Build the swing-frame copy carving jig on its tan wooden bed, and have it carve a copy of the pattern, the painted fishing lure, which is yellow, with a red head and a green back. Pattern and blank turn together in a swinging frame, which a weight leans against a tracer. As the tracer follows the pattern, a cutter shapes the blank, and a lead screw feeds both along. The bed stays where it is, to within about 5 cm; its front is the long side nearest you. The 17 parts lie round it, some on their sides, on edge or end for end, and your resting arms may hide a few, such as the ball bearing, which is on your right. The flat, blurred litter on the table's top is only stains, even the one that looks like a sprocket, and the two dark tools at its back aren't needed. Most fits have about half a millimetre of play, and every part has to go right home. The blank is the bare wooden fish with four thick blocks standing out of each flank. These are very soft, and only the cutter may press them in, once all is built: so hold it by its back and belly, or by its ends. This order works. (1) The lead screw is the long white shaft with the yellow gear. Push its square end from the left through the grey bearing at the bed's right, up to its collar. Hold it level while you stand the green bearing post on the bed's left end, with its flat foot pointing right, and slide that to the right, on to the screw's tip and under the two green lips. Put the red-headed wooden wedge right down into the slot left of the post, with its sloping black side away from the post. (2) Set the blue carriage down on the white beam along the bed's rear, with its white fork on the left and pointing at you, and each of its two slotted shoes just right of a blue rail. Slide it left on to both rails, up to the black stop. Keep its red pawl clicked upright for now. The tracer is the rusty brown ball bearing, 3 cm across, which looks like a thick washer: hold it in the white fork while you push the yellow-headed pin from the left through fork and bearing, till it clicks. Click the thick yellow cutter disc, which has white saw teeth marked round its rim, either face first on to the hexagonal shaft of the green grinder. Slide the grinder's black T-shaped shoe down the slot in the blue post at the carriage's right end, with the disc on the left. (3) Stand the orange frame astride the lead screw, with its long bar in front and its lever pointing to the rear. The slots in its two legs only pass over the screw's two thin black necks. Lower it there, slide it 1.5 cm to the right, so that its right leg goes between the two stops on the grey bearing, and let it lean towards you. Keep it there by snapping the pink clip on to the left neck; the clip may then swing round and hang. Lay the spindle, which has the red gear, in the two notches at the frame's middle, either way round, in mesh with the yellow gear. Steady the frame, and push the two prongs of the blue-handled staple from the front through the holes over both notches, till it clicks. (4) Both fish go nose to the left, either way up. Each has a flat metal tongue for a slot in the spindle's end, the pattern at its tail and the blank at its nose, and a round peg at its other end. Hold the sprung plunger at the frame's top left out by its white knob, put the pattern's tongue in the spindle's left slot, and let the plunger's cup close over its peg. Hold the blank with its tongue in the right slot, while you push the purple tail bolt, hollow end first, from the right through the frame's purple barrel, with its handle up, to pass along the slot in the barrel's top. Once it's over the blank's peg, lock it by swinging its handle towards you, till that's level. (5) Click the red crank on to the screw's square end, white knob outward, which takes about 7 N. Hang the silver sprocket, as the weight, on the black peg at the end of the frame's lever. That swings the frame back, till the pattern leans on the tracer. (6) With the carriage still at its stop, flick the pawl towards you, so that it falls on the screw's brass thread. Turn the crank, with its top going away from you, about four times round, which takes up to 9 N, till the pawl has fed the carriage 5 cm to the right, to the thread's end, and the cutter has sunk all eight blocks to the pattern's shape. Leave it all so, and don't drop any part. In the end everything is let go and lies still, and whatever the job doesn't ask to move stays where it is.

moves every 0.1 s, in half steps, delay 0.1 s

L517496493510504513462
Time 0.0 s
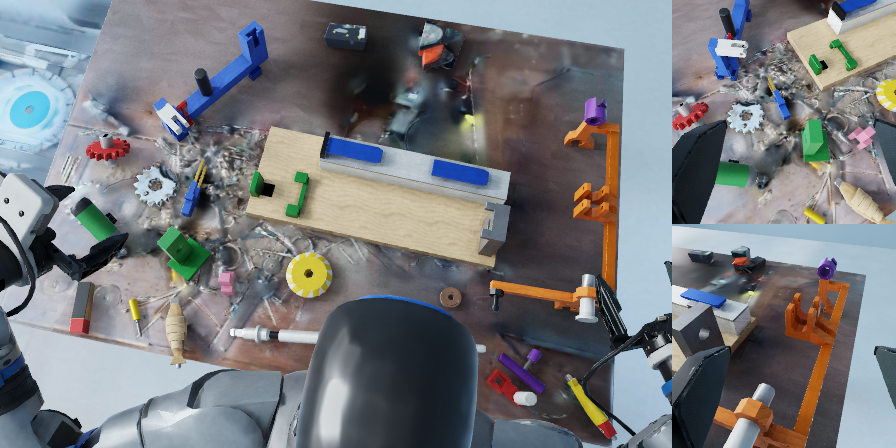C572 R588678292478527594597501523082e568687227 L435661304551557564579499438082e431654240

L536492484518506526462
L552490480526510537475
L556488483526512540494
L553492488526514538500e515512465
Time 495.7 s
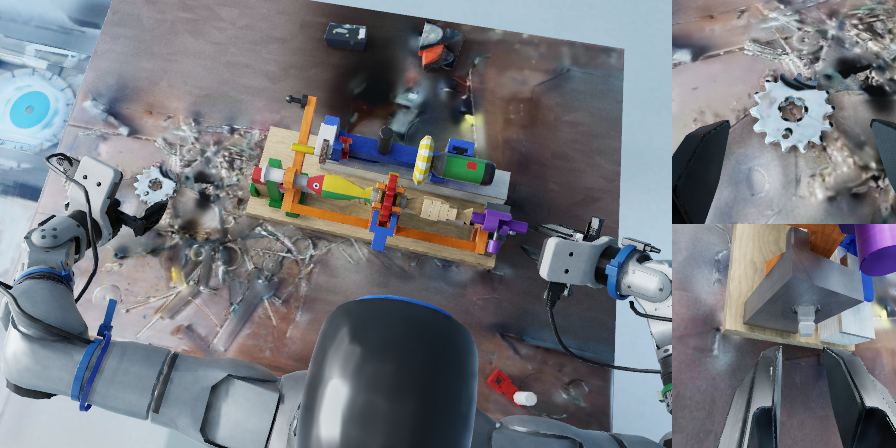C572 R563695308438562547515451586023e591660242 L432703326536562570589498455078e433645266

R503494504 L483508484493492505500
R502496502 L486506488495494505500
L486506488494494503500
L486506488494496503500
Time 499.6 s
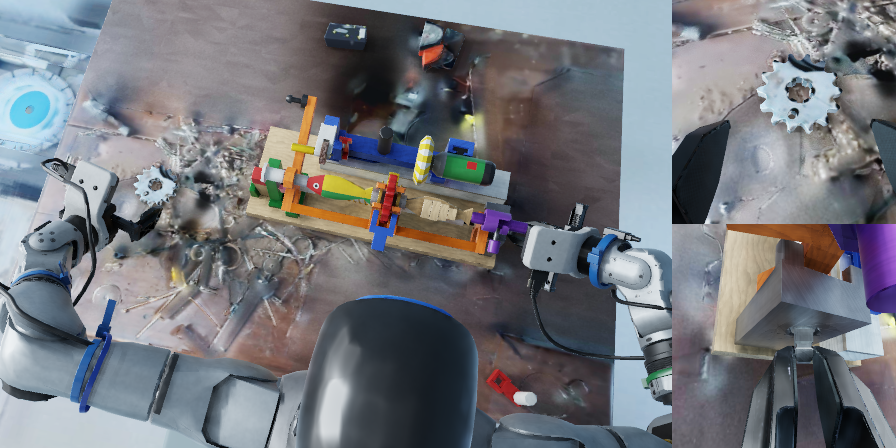C572 R559698311437563545516453587010e590662246 L430704324532566568591499459078e433644265

R496502503502500500491
R496502503502500500491
R496502503488500502491
R496502503475500506491
R496504503463500510491
R496504503461502510491
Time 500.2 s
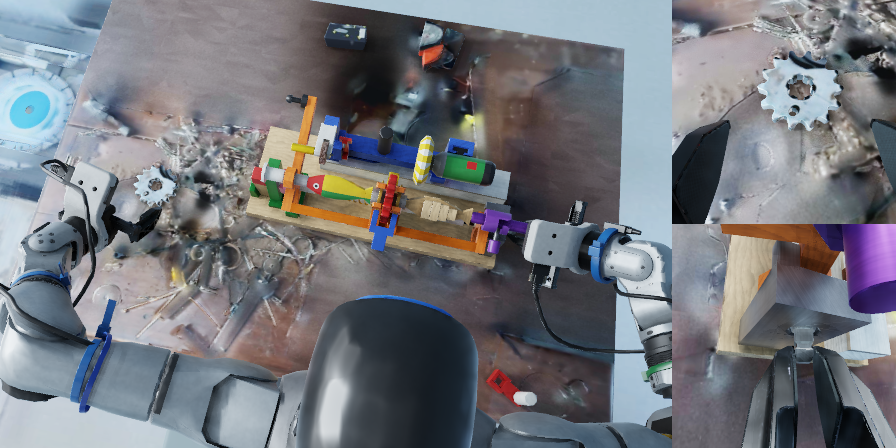C572 R559698311436566539515461591010e589662248 L430704324532566568591498459078e433644265

R496504503461502510491
R496504503463502510491
R496504503463502510491
R496506503461502510491
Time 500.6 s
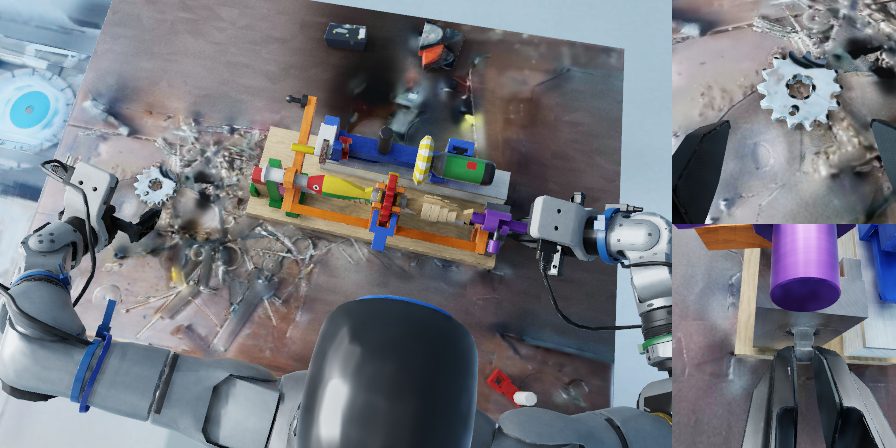C572 R559698311433570523517484597010e588662254 L430704324532566568591498459078e433644265

R496506503461504510491
R496506503461504510491
R497506505475502506491
R497506505488502502491
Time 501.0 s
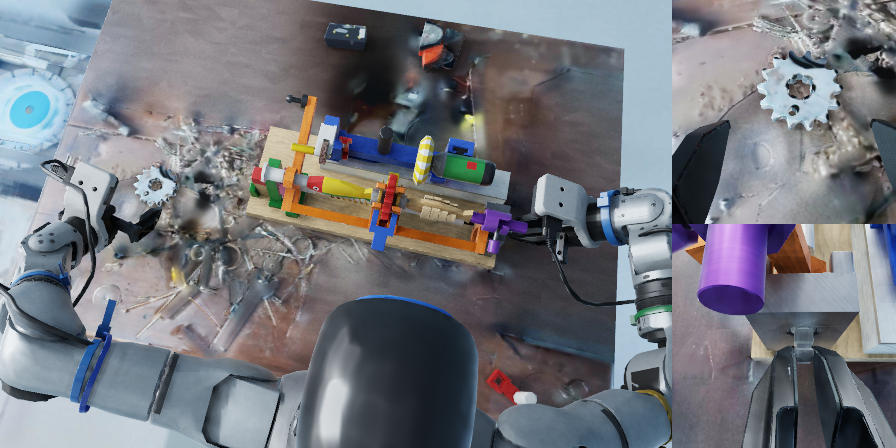C572 R559698311429570507517507598010e586661261 L430704324532566568591498459078e433644265

R497504505
R497504505
R497504507
R497504507
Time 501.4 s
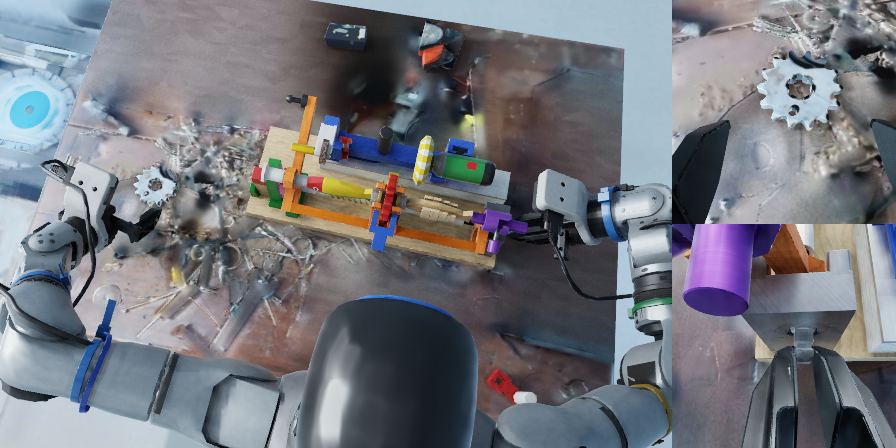C572 R559698311428569505518511598010e585661262 L430704324532566568591498459078e433644265

R497504505
R497504505
R496504503500500498516
R498506500498500498516
R516486496502504502512
R533466491505508503500
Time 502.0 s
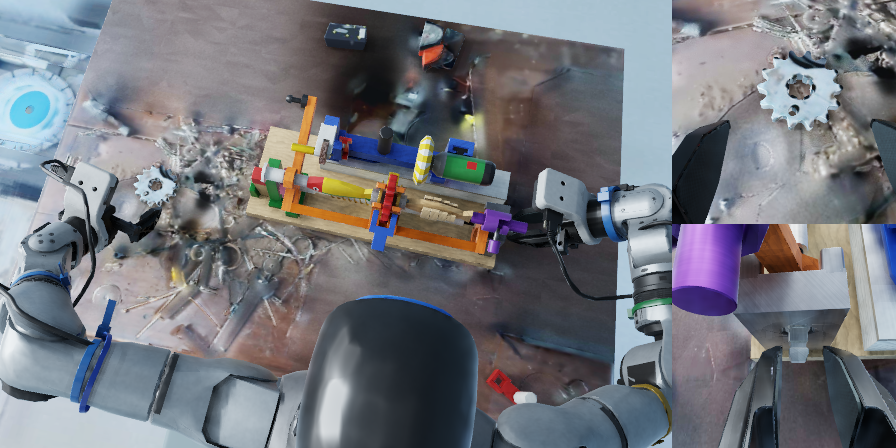C572 R560698312429570507520510598023e586661261 L430704324532566568591498459078e433644265

R533464489512522510500
R517474489517530516500
R504482487519534519532e524482430
R499480492521534519532e518480432
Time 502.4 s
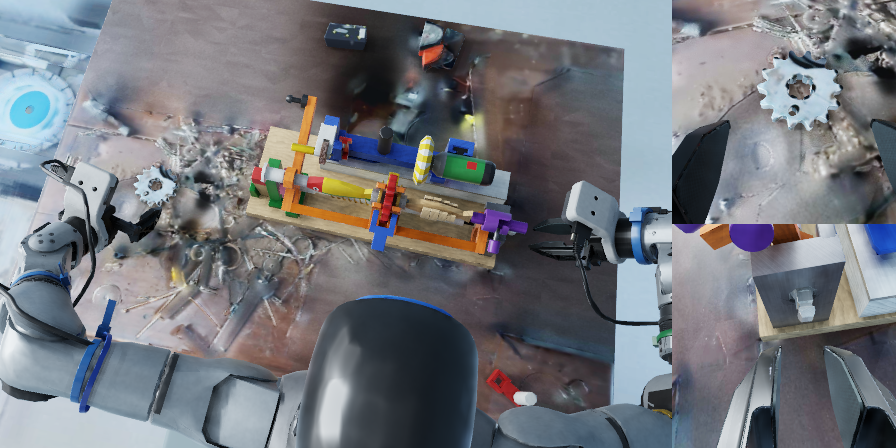C572 R566695308427565520534508594030e589659253 L430704324532566568591498459078e433644265

R495480491521534521520
R490486487520536525500
R490476489522534525500
R488474490522534527500
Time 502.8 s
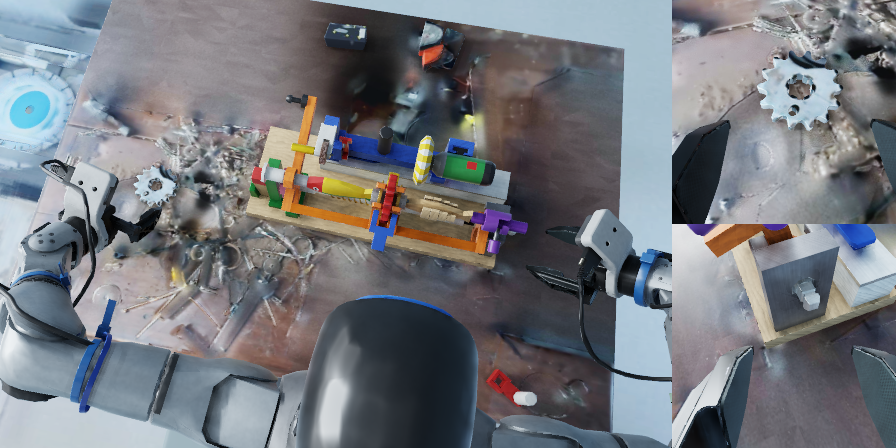C572 R567695303428554543554506584056e591656240 L430704324532566568591498459078e433644265

R473458480523522531500
R459444470522514537500
R451436459516494524500
R450438451508480511500
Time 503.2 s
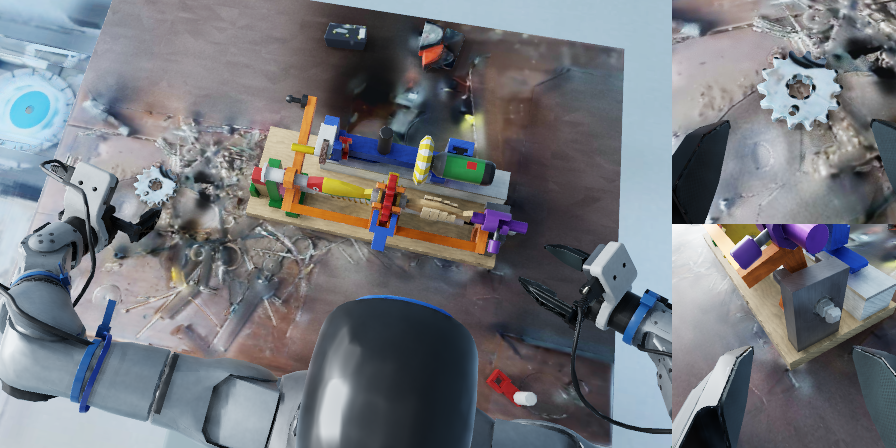C572 R563691297427537557564510576056e591653231 L430704324532566568591498459078e433644265

R453444446504472501500
R464470437499478492500e488438477
R475490431495484481500e484450462
R483498442498486476500
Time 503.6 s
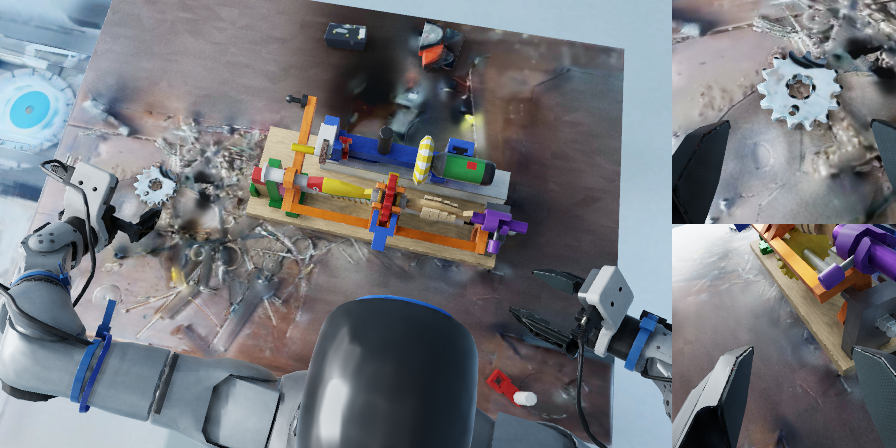C572 R557686286422540548556513582056e589643226 L430704324532566568591498459078e433644265

R493508453501490469500
R502528447497498468500
R506538446492502471500
R508544446491504469500
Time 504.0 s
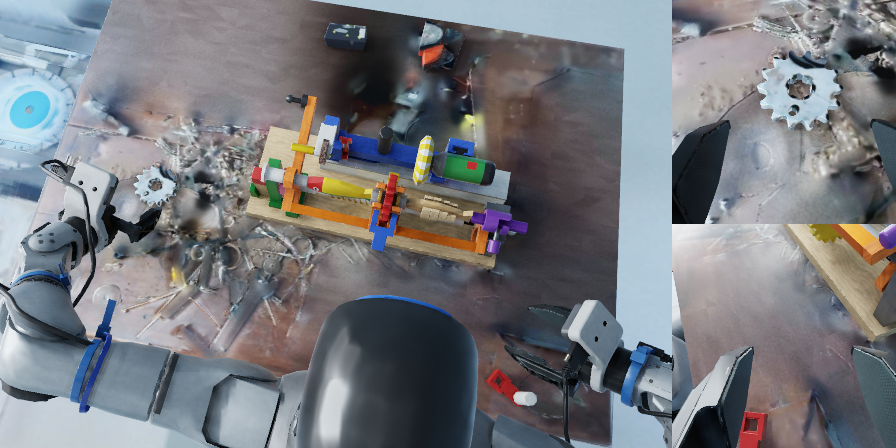C572 R556688276427553543555508583056e586639218 L430704324532566568591498459078e433644265

R510548448489506469500
R512550446490508471500
R507534465493504483500
R506530471494504487500
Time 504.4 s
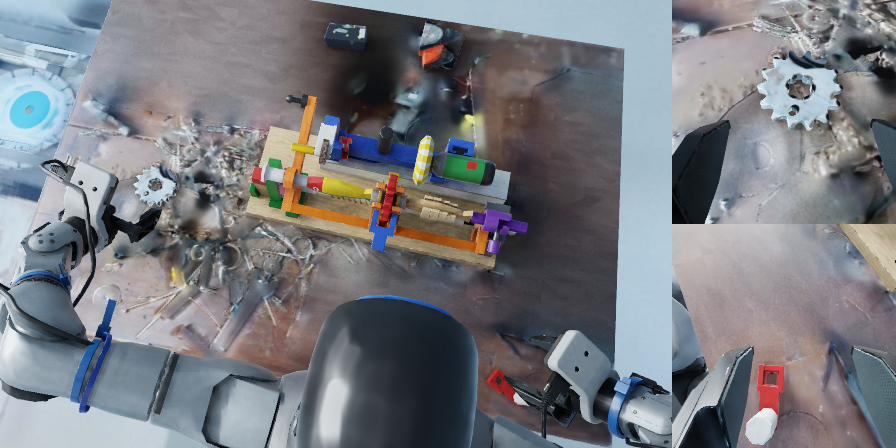C572 R558695268438566542558502581056e582638212 L430704324532566568591498459078e433644265

R504530471492506489500
R505532467492508487500
R503528469492506489500
R502524473493506493500
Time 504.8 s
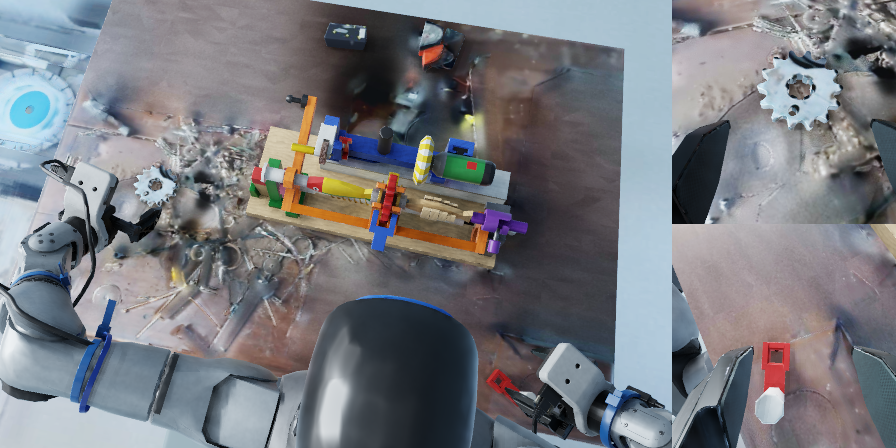C572 R559698265445572542560499580056e581637210 L430704324532566568591498459078e433644265

R500522476493506495500
R500520476493506495500
R500520476493506495500
R500520476493504495500
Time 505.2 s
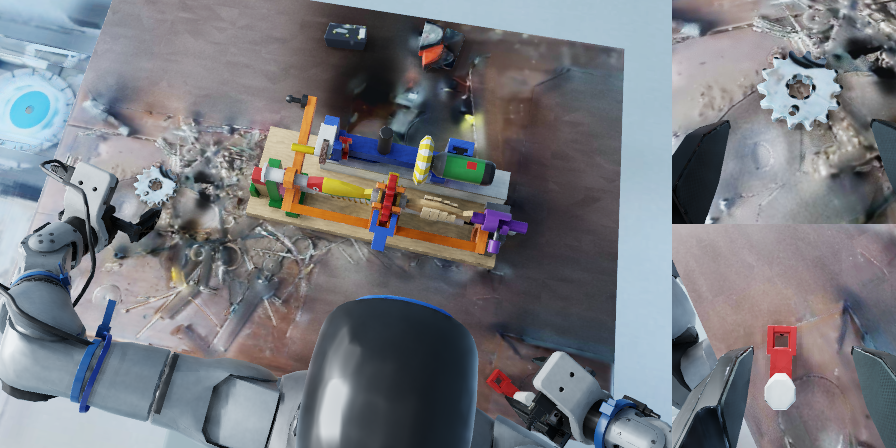C572 R560701263449575542561497579056e580637209 L430704324532566568591498459078e433644265

R499516480493504497500
R497510482496504499500
R496508484
R496506486
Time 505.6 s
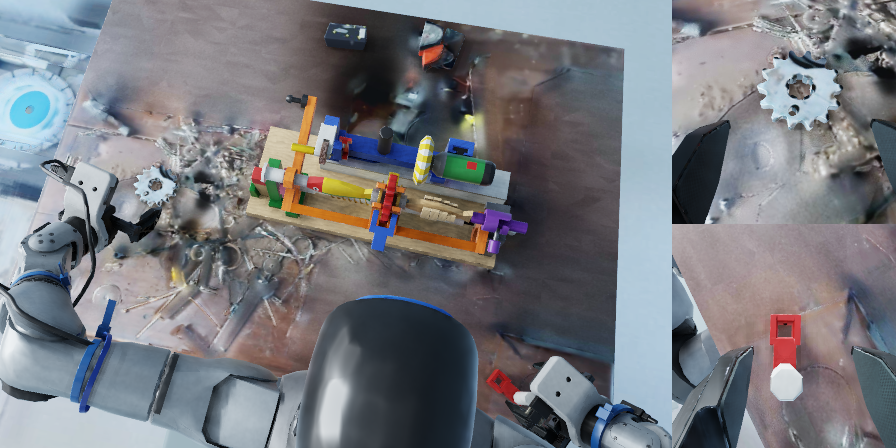C572 R560702261452577542562496578056e580637209 L430704324532566568591498459078e433644265

R494506489
R494504489
R494504489
R494504489
R496506488
R496506488
R496506488
R496504488
R496504488
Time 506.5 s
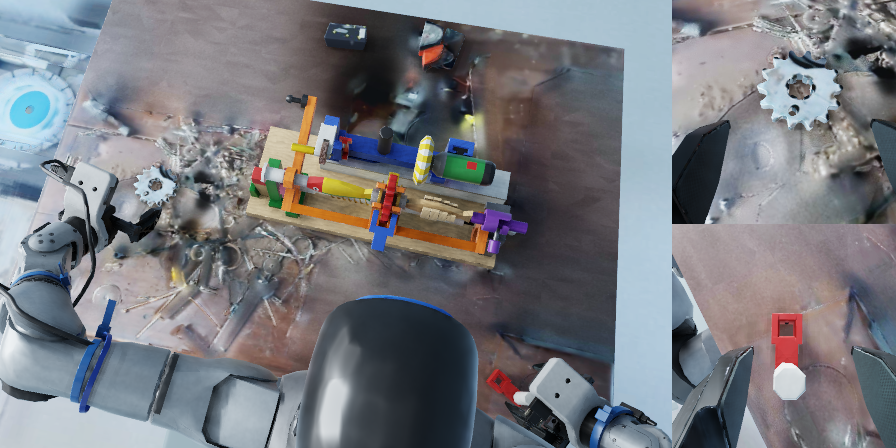C572 R560703261452577542562496578056e579637208 L430704324532566568591498459078e433644265

R497504490
R497504492
R497504492
R497502494
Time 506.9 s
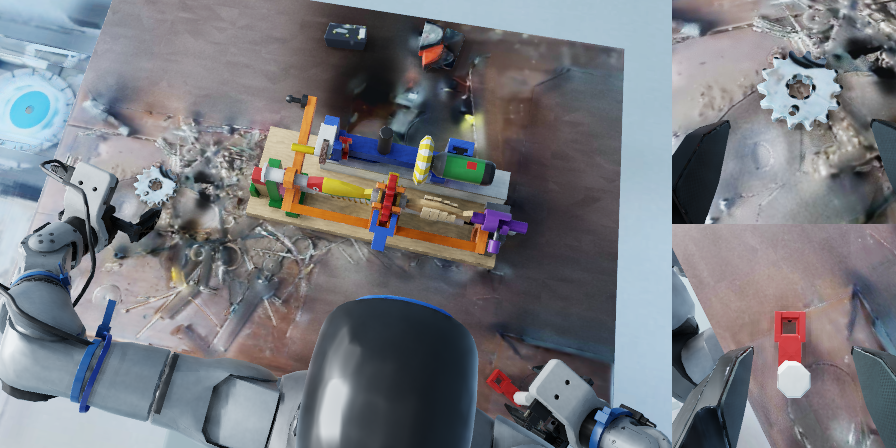C572 R560703261452577542563497578056e579637208 L430704324532566568591498459078e433644265

R497502494
R497502494
R497502494
R497502494
R499502494
R499502494
R499502494
R499504494
R499504494
R490514500491502497485
R484524502487502492485
R476528504483502493491
